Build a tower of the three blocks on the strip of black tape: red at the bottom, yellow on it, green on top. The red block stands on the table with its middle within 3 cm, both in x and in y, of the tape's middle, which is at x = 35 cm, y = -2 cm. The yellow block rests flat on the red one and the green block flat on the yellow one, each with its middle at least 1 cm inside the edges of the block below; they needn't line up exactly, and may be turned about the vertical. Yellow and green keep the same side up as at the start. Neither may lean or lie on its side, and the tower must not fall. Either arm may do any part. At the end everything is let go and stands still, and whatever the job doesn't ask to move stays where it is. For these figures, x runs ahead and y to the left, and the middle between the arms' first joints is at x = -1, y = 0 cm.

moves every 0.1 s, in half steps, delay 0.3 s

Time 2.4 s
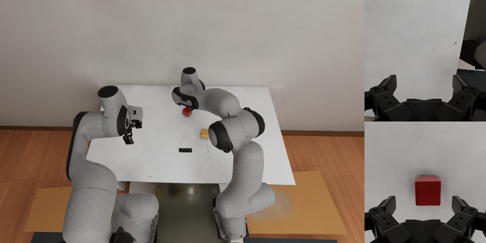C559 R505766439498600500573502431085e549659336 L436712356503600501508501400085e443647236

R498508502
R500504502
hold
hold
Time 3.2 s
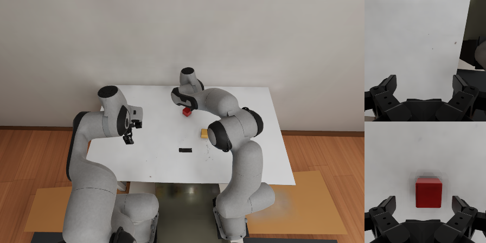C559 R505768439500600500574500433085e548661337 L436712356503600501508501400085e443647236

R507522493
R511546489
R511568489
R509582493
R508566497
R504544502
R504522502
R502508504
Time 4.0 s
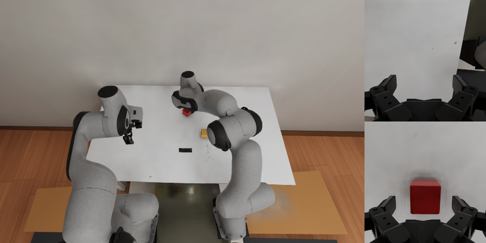C559 R506775438501600499574499433085e548662339 L436712356503600501508501400085e443647236

R504502504
R504502504
R504502502
R504502502
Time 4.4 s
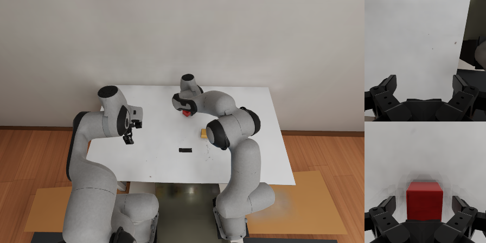C559 R506780438501600498574498433085e548664340 L436712356503600501508501400085e443647236

R504502502
R504504500
R504504498500502500460
R504502496500502500460
R502498498500502500460
R500498498500500500460
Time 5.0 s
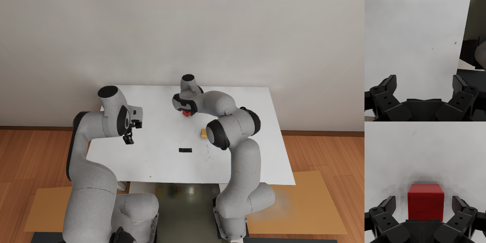C559 R506780438500600500574500433084e548664340 L436712356503600501508501400085e443647236

R500496498500500500460
R500498498500500500460
R500496498500500500460
R500496498500500500460
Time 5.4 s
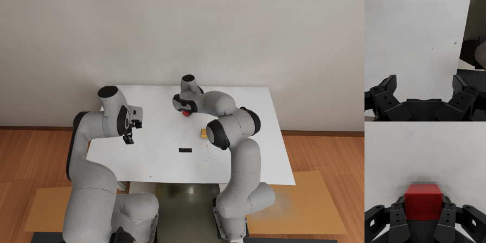C559 R506780438500600500573500432044e548664340 L436712356503600501508501400085e443647236

hold
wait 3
R499470494
R499442490
R498424460
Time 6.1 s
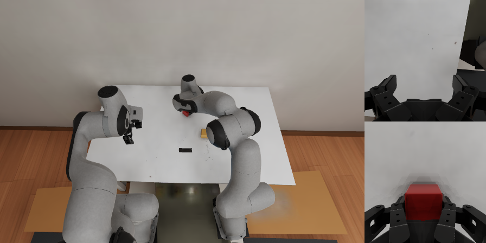C559 R506780438500600500573500432044e548663340 L436712356503600501508501400085e443647236

R497416428
R495438430
R494464442
R494488464
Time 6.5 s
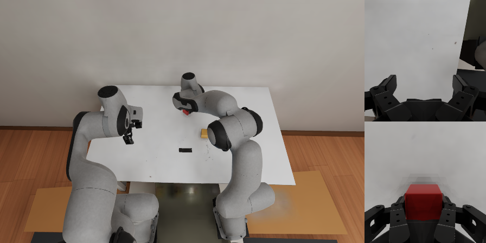C559 R507774437501600501573500432044e549660337 L436712356503600501508501400085e443647236

R494504483
R493508495
R492506501
R490502505
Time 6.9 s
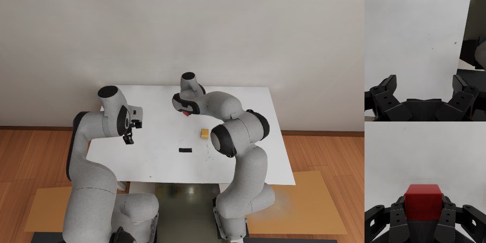C559 R507767430501600501574500432044e550654330 L436712356503600501508501400085e443647236

R491500507
R491500507
R493500509
R495502509
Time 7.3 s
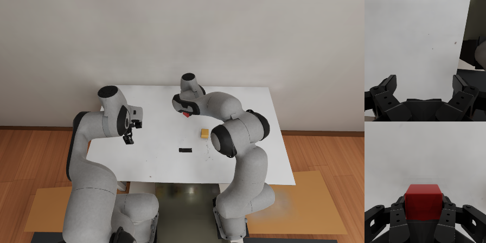C559 R507767428501600500574499432044e550654329 L436712356503600501508501400085e443647236

R497502506
R500502504
hold
hold
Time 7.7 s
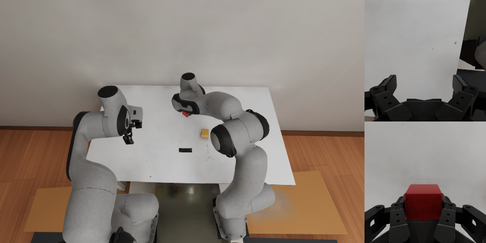C559 R506767429500600500573500432044e550654330 L436712356503600501508501400085e443647236

hold
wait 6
R499498470
R498498438
R497498428
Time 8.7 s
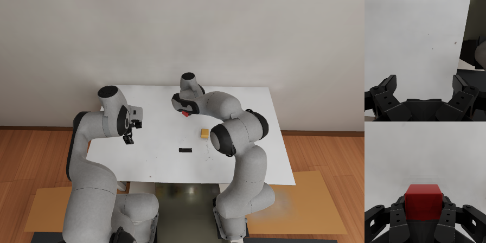C559 R506768429500600500573500432044e550655330 L436712356503600501508501400085e443647236

R499494410
R502492399
R501492397
R503494391506504499490
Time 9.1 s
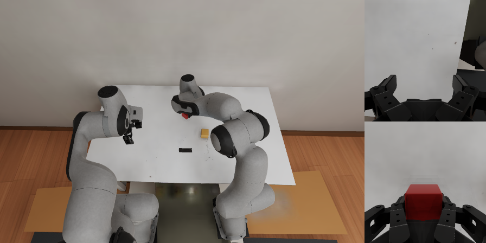C559 R505769424500600498574498433044e550653328 L436712356503600501508501400085e443647236

R500494387506506499490
R501496391506506499490
R499496392506506499490
R501498389506506501490
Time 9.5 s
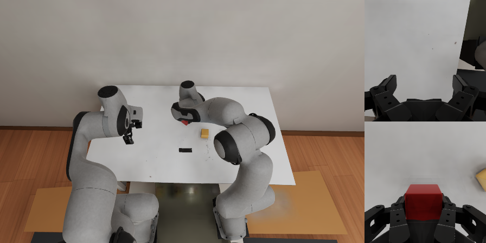C559 R504768412500600497575498434044e551648320 L436712356503600501508501400085e443647236

R499498396506506501490
R501502393506506501490
R501504391506506499490
R501504397506506499490
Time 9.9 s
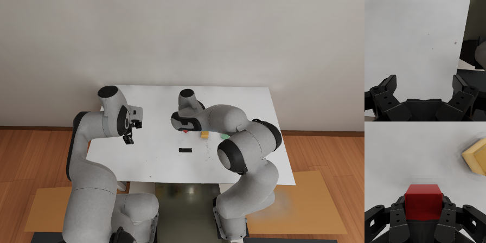C559 R503769398500600497575498434044e553644311 L436712356503600501508501400085e443647236

R501508395506506499490
R500510403506506501490
R501510417506506501490
R503514429506506501490
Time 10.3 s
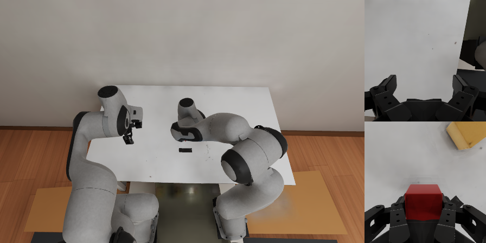C559 R503770384500600497575498434044e554641303 L436712356503600501508501400085e443647236

R502516443506506501490
R501516456506506501490
R501518468506506501490
R500518480506506501490
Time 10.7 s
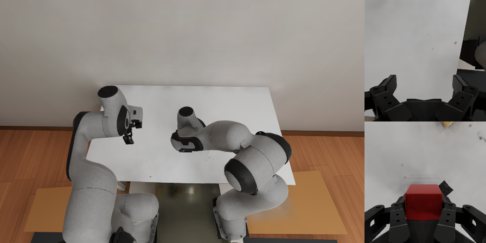C559 R502773373500600497575498434044e555639297 L436712356503600501508501400085e443647236

R501518486506506501490
R499518490506506499490
R497520490506504499490
R497522492504504500490
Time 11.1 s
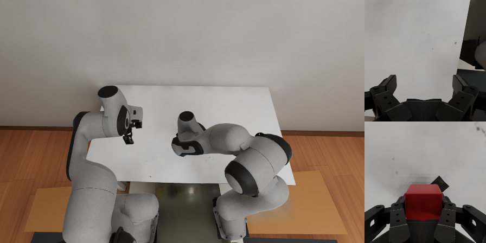C559 R503776369500600497575498434044e555639296 L436712356503600501508501400085e443647236

R495522494
R496522496
R496520496
R496518496
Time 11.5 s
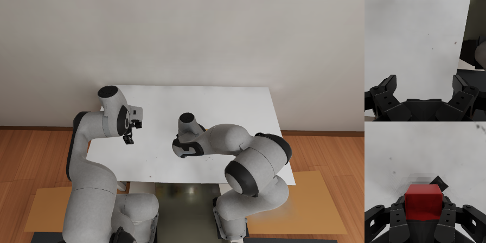C559 R503777369500600498574499433044e555639296 L436712356503600501508501400085e443647236

R498516496506504499490
R498514498506504499490
R498512496
R498510496
